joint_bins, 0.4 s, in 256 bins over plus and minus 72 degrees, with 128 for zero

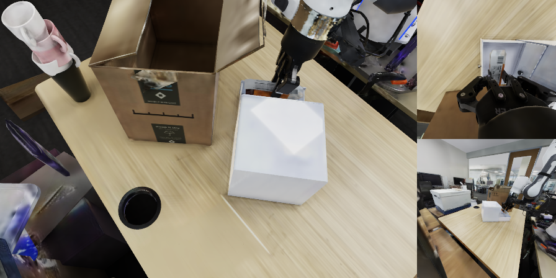R joints -26 3 20 -160 -17 176 60, 431 -27 85, 21 -4 -98, 74 66 13, 34. Camera 819 174 620, -30 -34 -89, -75 66 0

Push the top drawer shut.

154 139 101 132 117 135 140 99
